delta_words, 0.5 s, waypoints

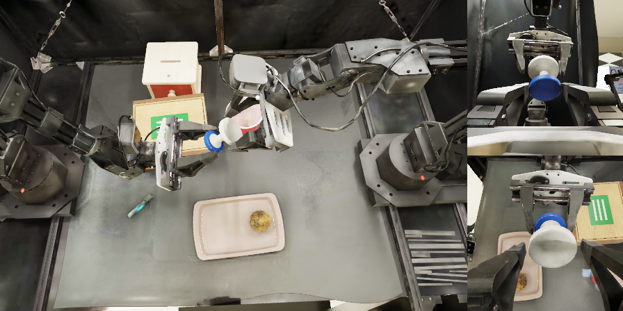R -7 500 288, -73 68 -8, -11 0 99, 61. L -44 536 284, 86 -50 1, 0 -1 -100, 44. Camera 818, -1 90 43, 100 1 0

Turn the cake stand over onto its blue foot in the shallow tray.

R near 1 tipaway 0 close 22 L away 1 tipaway 0 close 16
